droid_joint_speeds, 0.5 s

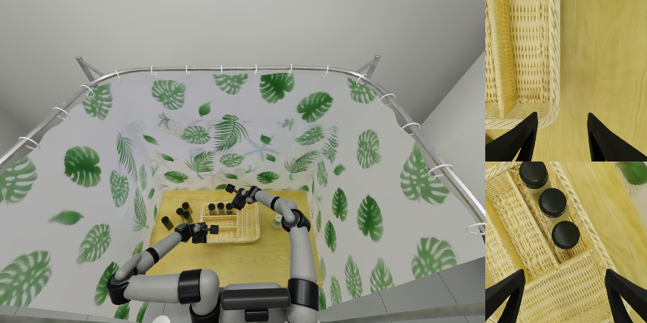R joints -92 6 -103 -60 90 24 -22, 526 50 218, 24 44 -86, 88 -47 0, 70. L joints -54 82 -70 -124 10 24 -52, 341 225 161, 0 -25 -97, -100 1 0, 44. Camera -66 33 1265, 65 -3 -76, -5 -100 -1

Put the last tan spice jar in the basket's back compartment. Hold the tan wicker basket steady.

done
